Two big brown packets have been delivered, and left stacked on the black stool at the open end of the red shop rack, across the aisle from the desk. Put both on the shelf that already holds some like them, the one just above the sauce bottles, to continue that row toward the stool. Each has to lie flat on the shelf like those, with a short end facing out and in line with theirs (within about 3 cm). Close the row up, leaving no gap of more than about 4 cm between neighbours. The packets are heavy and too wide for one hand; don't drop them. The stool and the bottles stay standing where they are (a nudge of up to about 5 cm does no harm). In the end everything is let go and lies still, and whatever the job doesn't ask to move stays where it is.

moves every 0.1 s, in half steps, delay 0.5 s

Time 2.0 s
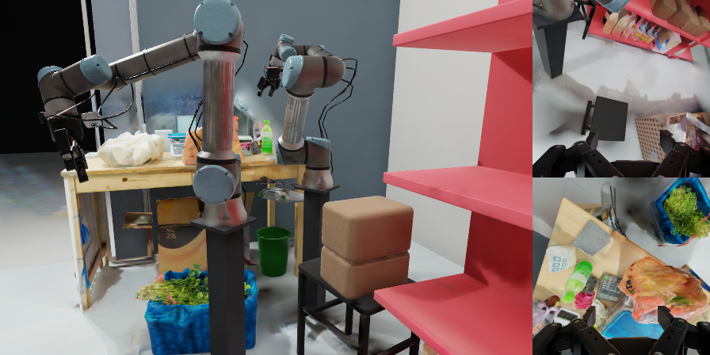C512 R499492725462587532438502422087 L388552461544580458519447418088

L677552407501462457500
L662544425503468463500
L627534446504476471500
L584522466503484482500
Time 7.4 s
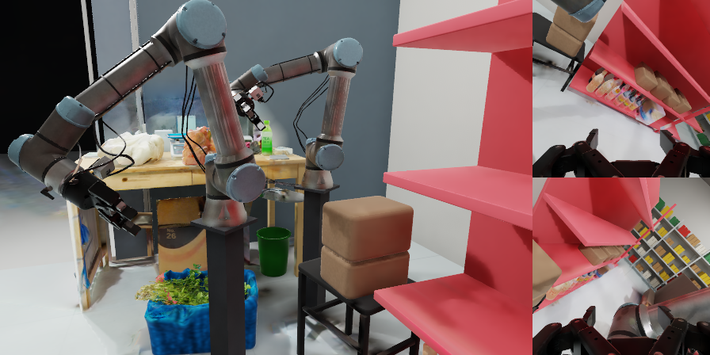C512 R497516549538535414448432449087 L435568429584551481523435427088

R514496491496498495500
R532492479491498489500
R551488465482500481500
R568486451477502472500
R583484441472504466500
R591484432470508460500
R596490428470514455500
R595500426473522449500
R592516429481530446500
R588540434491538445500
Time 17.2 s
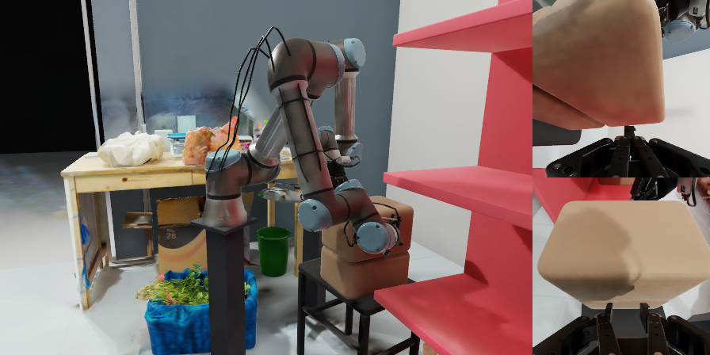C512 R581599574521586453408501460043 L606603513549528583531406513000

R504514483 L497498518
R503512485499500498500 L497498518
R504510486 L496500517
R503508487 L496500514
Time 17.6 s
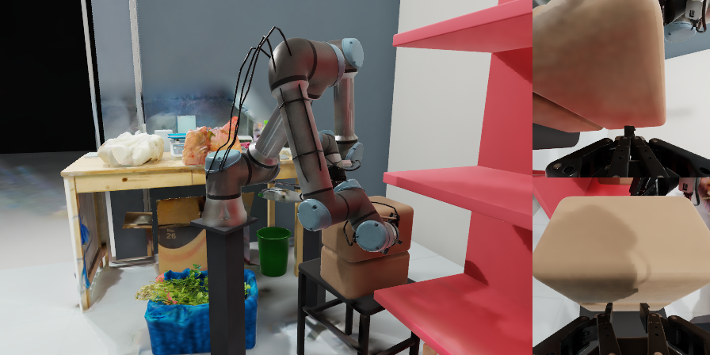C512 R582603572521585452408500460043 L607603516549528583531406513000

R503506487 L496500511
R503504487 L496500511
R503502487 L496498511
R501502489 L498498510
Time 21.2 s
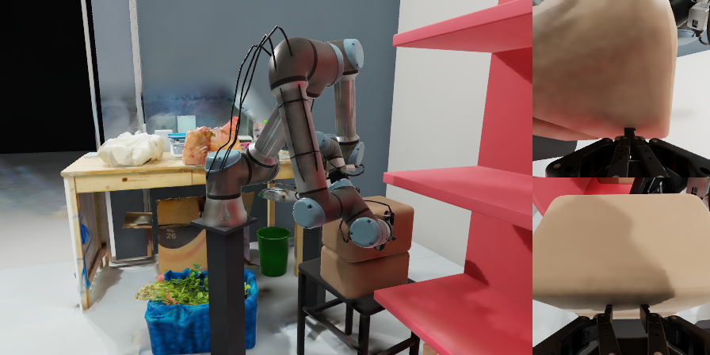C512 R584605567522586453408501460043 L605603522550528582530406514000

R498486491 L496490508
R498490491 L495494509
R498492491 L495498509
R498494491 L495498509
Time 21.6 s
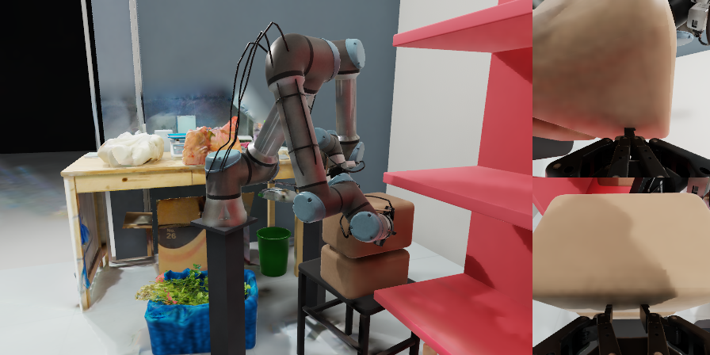C512 R584601567522586453408501460043 L605599522550528582530406514000

R498494491 L494500508
R498496491 L494500508
R498496491 L494500508
R498496491 L494500508
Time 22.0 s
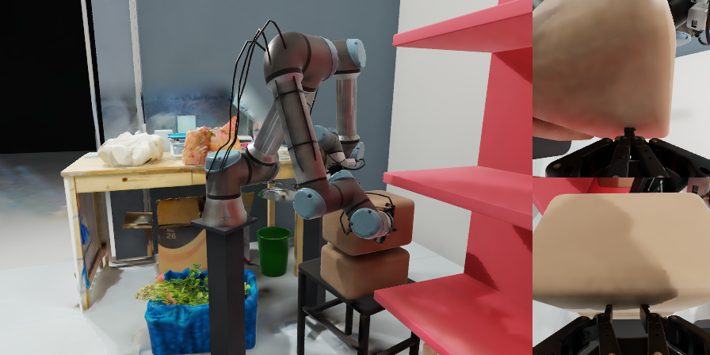C512 R584600567522586453408501460043 L605597521550528582530406514000

R498496491 L494500508
R498496491 L494500508
R498496491 L494502508
R498496491 L494502508
R505496481496500501500 L500502497
R511496470494500499500 L507502486
R519496461492502499500 L513502478503500503500
R523496452492502499500 L517502470
R526496450492502499500 L519502466500502503500
R519496458493502498500 L515502474
R521496456493502498500 L515504472
R521496456493502498500 L515504472
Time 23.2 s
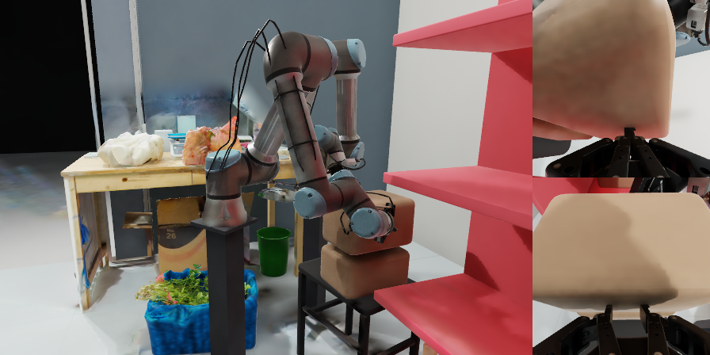C512 R585600566521585452408501460043 L606597520550528582530406514000

R524496454493500498500 L517504467
R524496451492500499500 L519504466501502502500
R526496450492500499500 L520504465
R521496459493500501500 L514504473
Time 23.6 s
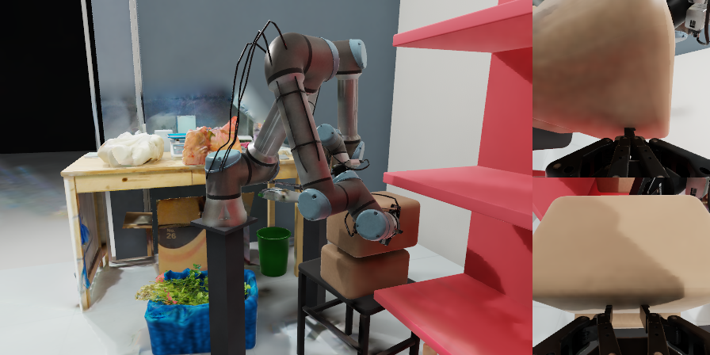C512 R588600562522584450408501461043 L608597516550528582531406514000

R521496456493502498500 L517502473
R523496455493502498500 L515502472
R523496452493502498500 L518502469
R526496450492502499500 L519502466
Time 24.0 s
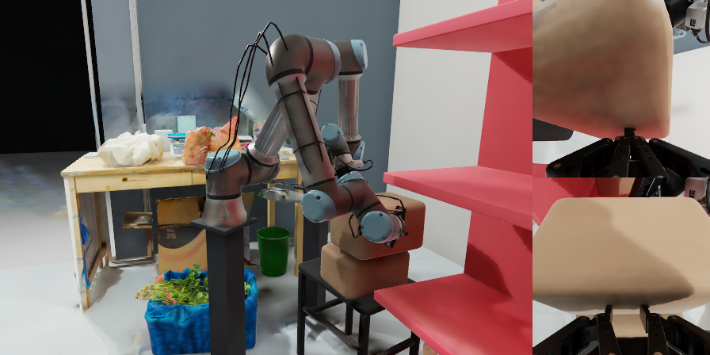C512 R591600558522583449408501462043 L611597512551529581531406514000

R526496447492502499500 L520502465501502502500
R521496456492502499500 L517502473
R521496456493502498500 L515504472
R521496456493502498500 L517504470
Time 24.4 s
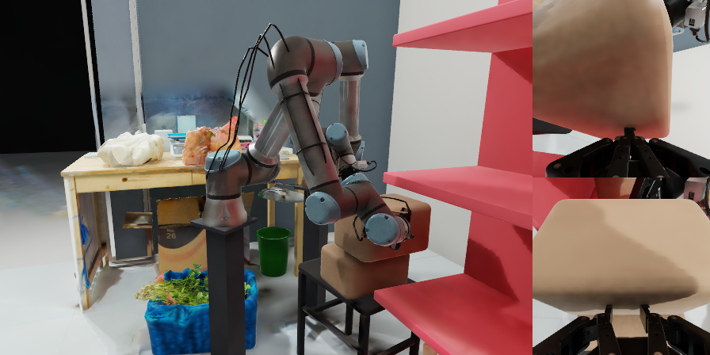C512 R594600554522582448407501462043 L614597508551528581531406513000

R523496452493502498500 L518502469
R526494450492502499500 L520502465
R527494449492502499500 L522502464
R521494456492500499500 L515502472501502502500
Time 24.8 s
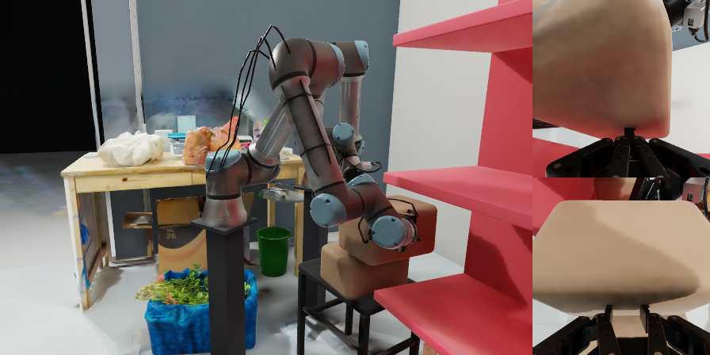C512 R597600549522581446407501463043 L616598503552528581531406513000

R521496456492500499500 L515502472
R523496455493500498500 L515504472
R523496452493502498500 L518502469
R526494450493502498500 L522502466
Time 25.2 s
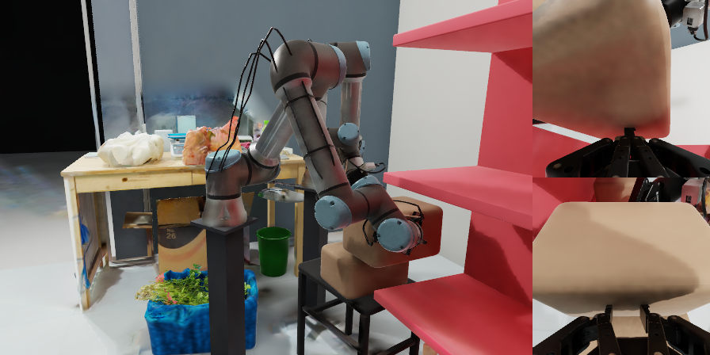C512 R600600545522580444407501464043 L619598499552528580531406513000

R527494449492502499500 L522502464
R523494455492502499500 L517502473
R523494455492502499500 L515504472501502502500
R523494455492502499500 L517504470
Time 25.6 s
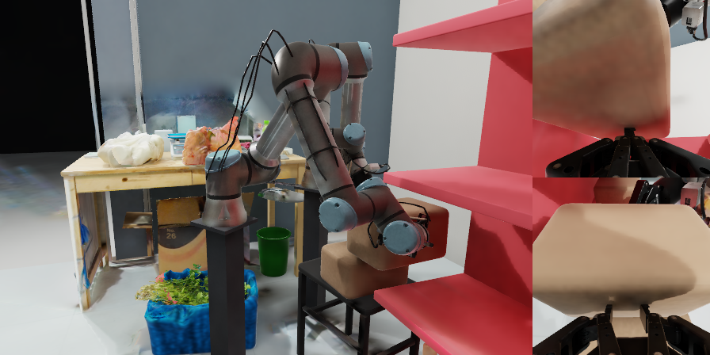C512 R603600541523579443407501464043 L621598495553528580531406512000

R524494451492502499500 L518504469
R526494450490502498500 L520504465
R526494447490502498500 L522502464
R520494455493500498500 L517502473
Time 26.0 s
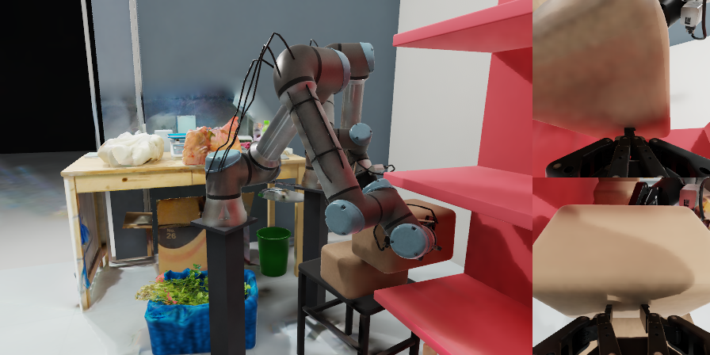C512 R606600537522578441406501465043 L624598490553528580531406512000

R521496454492500496500 L517504470501502502500
R521496454490500498500 L517504470
R523498450490502498500 L519506466
R525498448487502497500 L520506465
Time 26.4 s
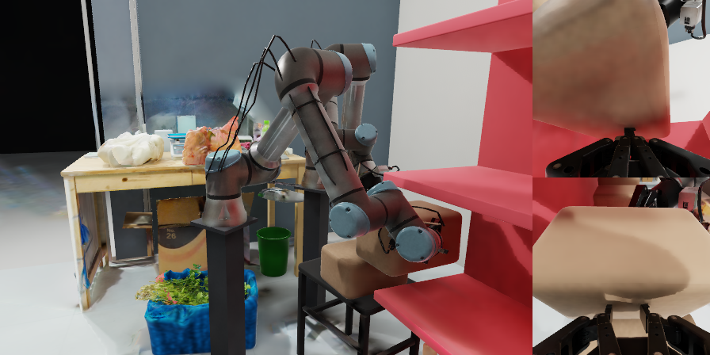C512 R609601532522576439406500466043 L626598486554528579532406512000

R526498447487502497500 L522508464
R520498455490502498500 L515506472
R521498454490500498500 L515508472
R520500452489500496500 L515508472
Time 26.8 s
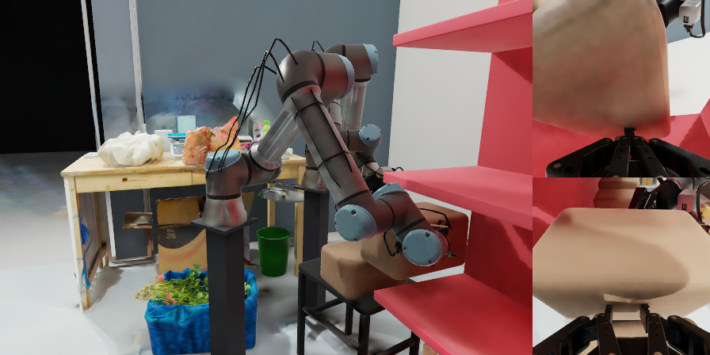C512 R611601528523575438406501466043 L629598482555528579532406512000

R520502449487500497500 L517510467
R522502448486500496500 L517512465
R522502445485500497500 L519512463500500500500
R518500453486500496500 L514510470
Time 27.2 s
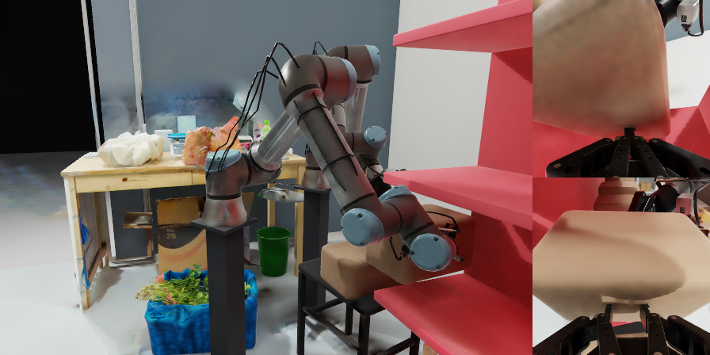C512 R614602524523573435406501467043 L631599477555528579532406511000

R518502453486502496500 L514512470
R520502452486502496500 L514512470
R520504449486502496500 L516514469
R520504446483500496500 L516516466
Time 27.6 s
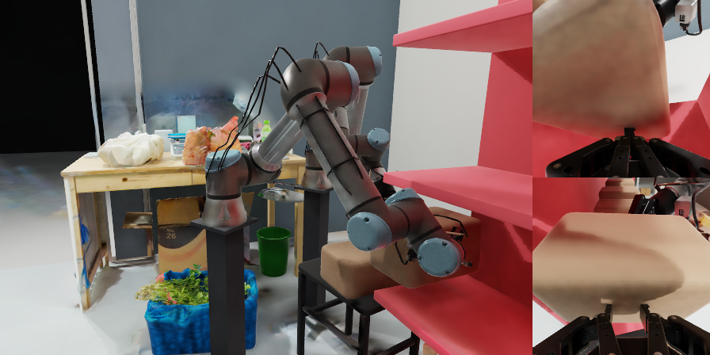C512 R616603519524570433406501467043 L634600473555528579532406511000

R522504445483500496500 L517516465
R518502453485500497500 L513514471
R518502453486500496500 L513514471
R517502452486500496500 L514514470
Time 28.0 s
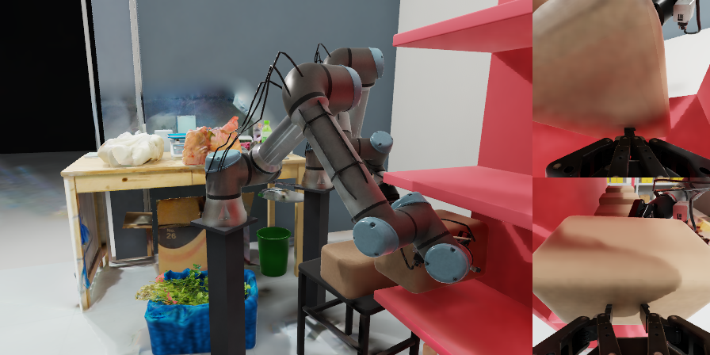C512 R619604515525567430406501467043 L636601468555528578531406511000

R520504449483500496500 L516514469
R520504446483500496500 L516516466
R522504445482500494500 L517516465
R518502453486500496500 L513514471
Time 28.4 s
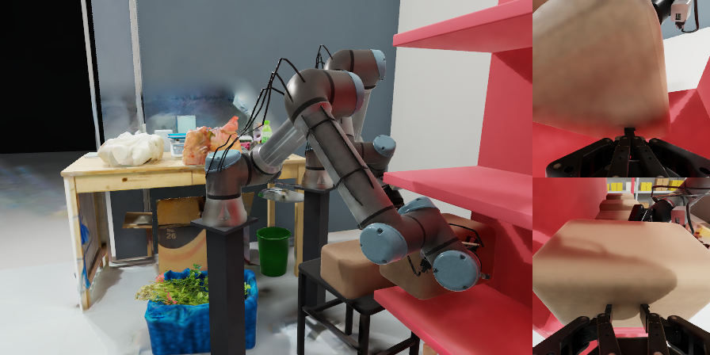C512 R621606510526563426405500467043 L638603464556528578531406511000

R518502453486500496500 L513514471
R517502452486500496500 L514514470500500503500
R520502449483500496500 L516514469
R520502446483500496500 L516516466
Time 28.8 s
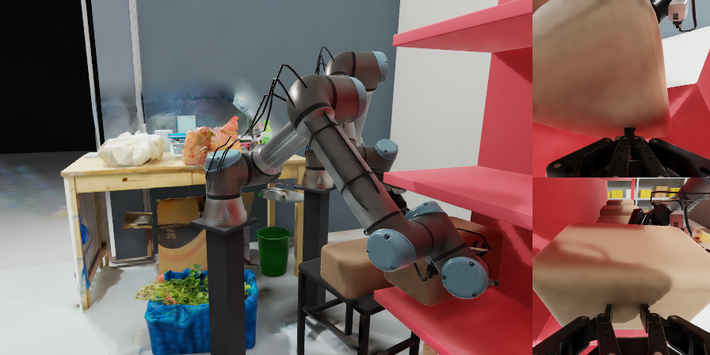C512 R623607506527559423406500467043 L640604459556528578531406511000

R522504445482502494500 L517516465
R517500452483502496500 L514514473
R517500452483502496500 L514514473
R517500452485500497500 L514514473
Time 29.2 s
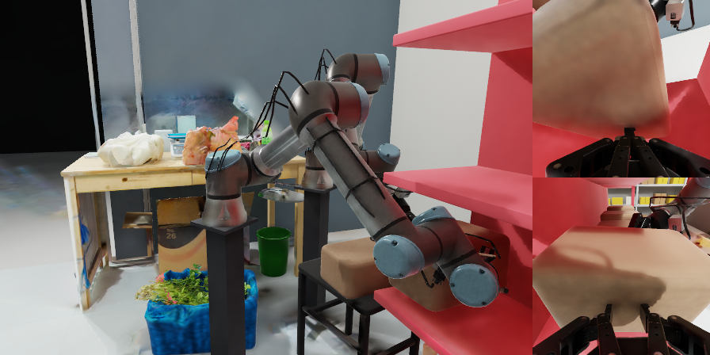C512 R625609502528555421406501467043 L642606455556528578531406512000

R520502449483500496500 L516516469
R520502446483500496500 L516516466
R522502445483500496500 L517516465
R518500453486500496500 L514514473
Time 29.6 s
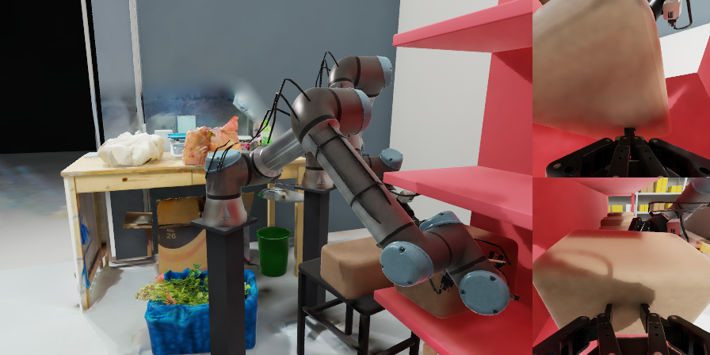C512 R628610497528550418405501468043 L644607451556529578532406512000

R518500453486500496500 L514514473
R518500453485500494500 L514514473
R520500449483500496500 L516516469
R520500446483502496500 L516516466
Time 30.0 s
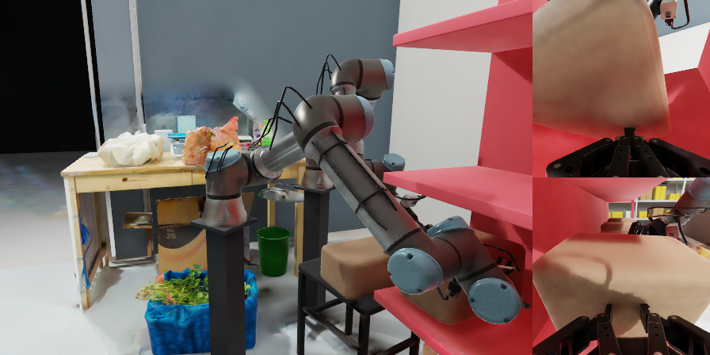C512 R630612492529545416405500468043 L647609446556529578532406512000

R522500445483502496500 L517516465
R518498453486502496500 L514514473
R515502459486500496500 L510518478
R512504464489500496500 L509520482
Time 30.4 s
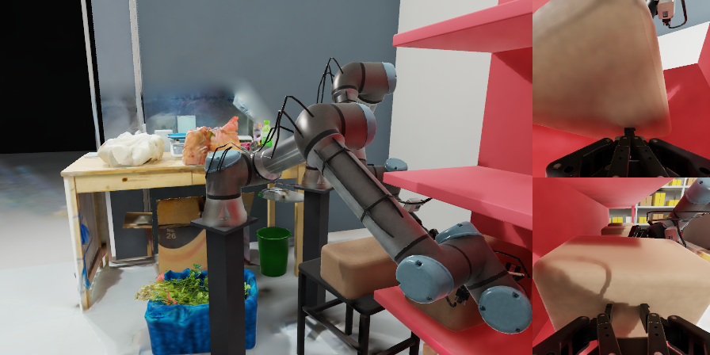C512 R632613488530541414405501467043 L649610442556529578532406512000

R507510474490500498500 L505526488
R503512479493500498500 L502528493
R501516486 L502530496
R499518493 L500532497
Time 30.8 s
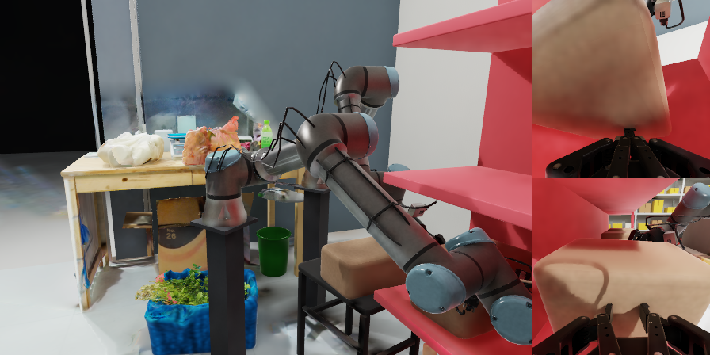C512 R634615483530536412405500468043 L651612437556529578532406512000

R497516503496500498540 L495522488501502502500
R493518514497500500540 L491516479501504502500
R491518518500500500540 L489510481
R493528516504500502540 L482504478
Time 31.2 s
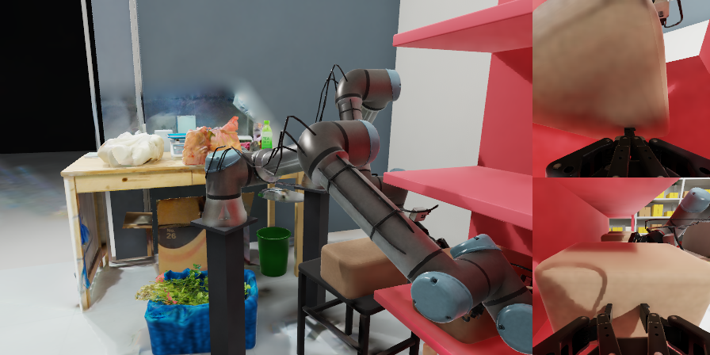C512 R635617481530534411405500468043 L652614435556529578532406512000

R495534509508500504535 L476498478
R495542504511500504521 L469498479499502498500
R498544501514500504507 L467496483
R497544497514500504505 L466492481
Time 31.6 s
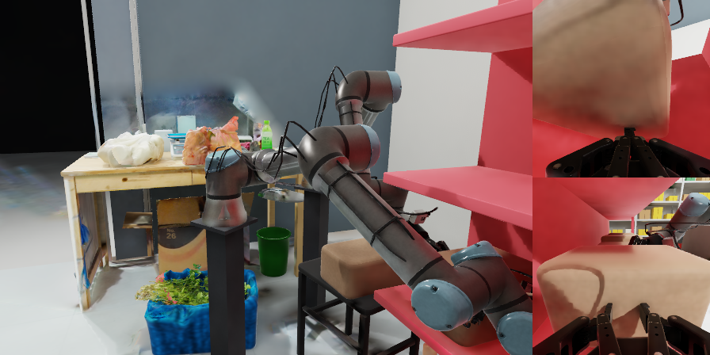C512 R635619482531532410405500468053 L651617434556528578532406511000

R499546496515500506500 L465492483
R499548496515500506500 L465492483499502498500
R499548496515500506500 L465492483
R500548497515500506500 L465492483
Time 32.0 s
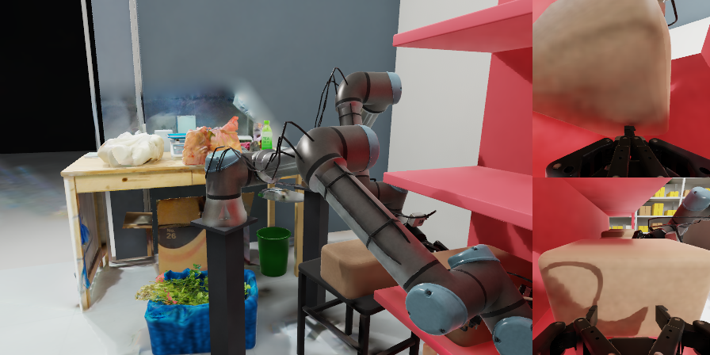C512 R634623483530536412405500467085 L649617432557528577532406510000

R500548497515500506500 L465492483
R502550496515500506500 L463492481500502497500
R502550496515500506500 L465492483
R502532490511500504500 L462492480
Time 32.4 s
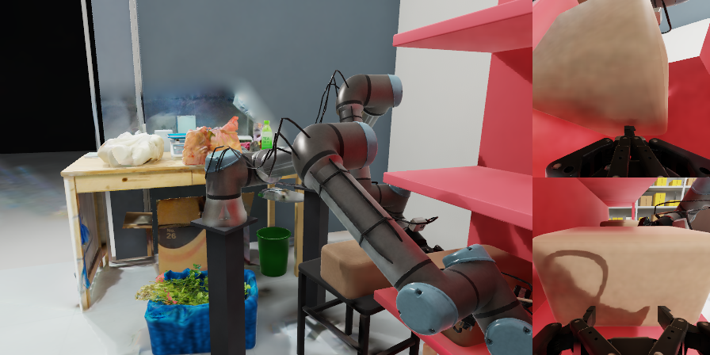C512 R634628483530542414405500468087 L645616430558528577532406511000

R506516485508500504500 L462492477
R506500479 L461492472500502497500
R508490475 L460492471
R506490479 L467494476
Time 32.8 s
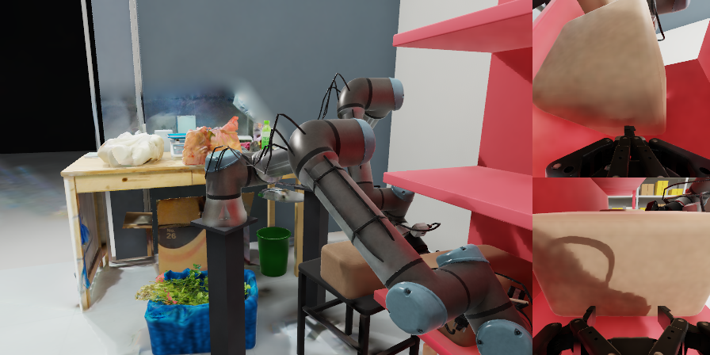C512 R634634483529548417405500467087 L641616428558528576531406510000

R508488478 L468492474499504498500
R508488478499502498500 L469492472
R509488474 L469490469499504498500
R510484471 L466490466497506497500
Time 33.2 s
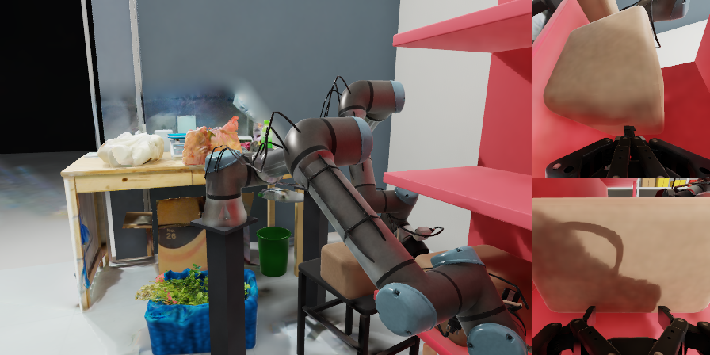C512 R635636481528551419405500467087 L636615425559527576531405510000

R508488475 L471492472
R508488475496500498500 L473492471497506500500
R508490472494500499500 L475490466497506500500
R510490471493500498500 L475488464497508500500
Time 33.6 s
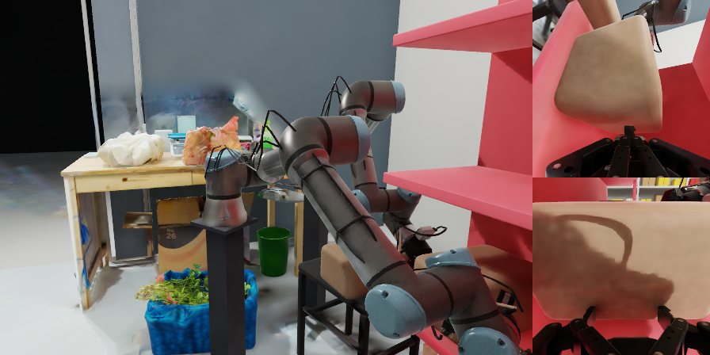C512 R636634478528551419405500468087 L633615422560527575530405509000

R510490468492500499500 L474488459496510501500
R508492472493500498500 L479490465497508500500
R508492472493500498500 L479488465497508500500
R510492471493500498500 L478488464496508498500
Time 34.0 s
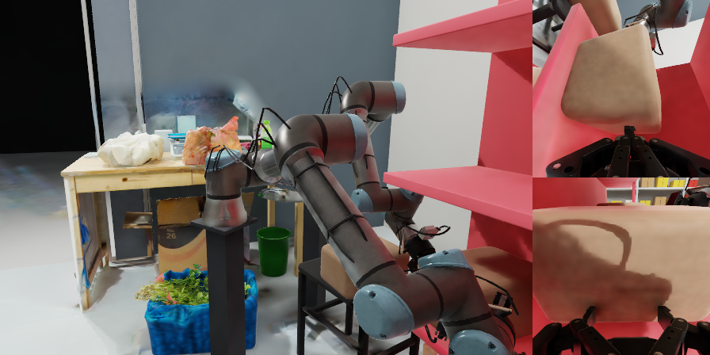C512 R637633476528551418405501468087 L629614419562527574530405509000

R510492468493500498500 L476488462494510499500
R512492467493500498500 L474488459494510499500
R508492472493500498500 L479490465496510501500
R508492472493500498500 L479488465497510500500
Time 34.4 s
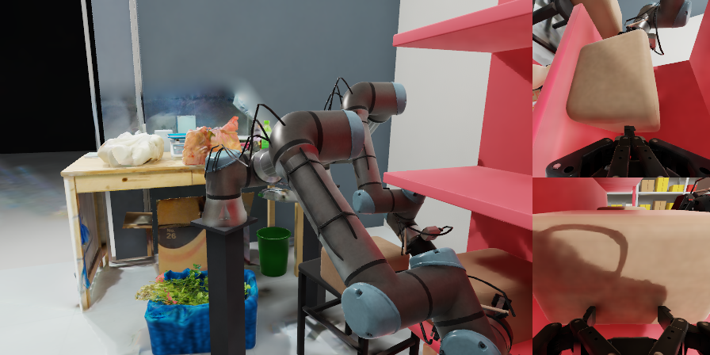C512 R638632472528548417405500468087 L627613414565528571530405509000

R510492471493500498500 L478488464497510500500
R510492468493500498500 L476488462497510500500
R510490465493500498500 L472486461494510499500
R510492471493500498500 L477488467497508500500
